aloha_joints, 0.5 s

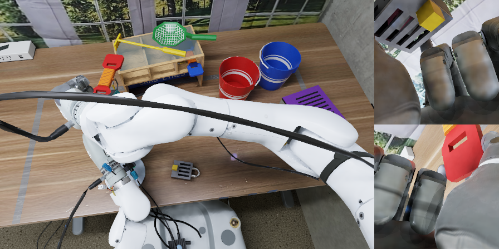R joints 4 -15 -67 -113 -77 32 62, 520 168 287, 85 -25 -47, -28 -96 0, 48, tips -62 -133 235, -58 -194 236, -23 -143 136, -2 -144 133, 17 -150 125. L joints 71 -4 11 -90 34 -18 47, 542 162 191, 89 -45 -5, 45 89 0, 52, tips -83 133 221, -85 199 222, -45 148 126, -24 151 123, -4 157 116. Camera 158 3 772, 46 -6 -89, -15 -99 -1
[1.243, -0.063, 0.187, -1.563, 0.596, -0.316, 0.819, 0.55, -0.083, 0.133, 0.221, -0.085, 0.199, 0.222, -0.045, 0.148, 0.126, -0.024, 0.151, 0.123, -0.004, 0.157, 0.116, 0.064, -0.265, -1.162, -1.974, -1.346, 0.567, 1.085, 0.51, -0.062, -0.133, 0.235, -0.058, -0.194, 0.236, -0.023, -0.143, 0.136, -0.002, -0.144, 0.133, 0.017, -0.150, 0.125]

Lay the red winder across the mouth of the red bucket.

[1.242, -0.062, 0.197, -1.569, 0.594, -0.306, 0.822, 0.06, -0.083, 0.133, 0.221, -0.085, 0.198, 0.222, -0.045, 0.148, 0.126, -0.024, 0.151, 0.123, -0.004, 0.157, 0.116, 0.101, -0.213, -1.183, -1.938, -1.327, 0.527, 1.135, 0.00, -0.062, -0.133, 0.235, -0.058, -0.193, 0.236, -0.023, -0.143, 0.136, -0.002, -0.144, 0.133, 0.017, -0.150, 0.125]
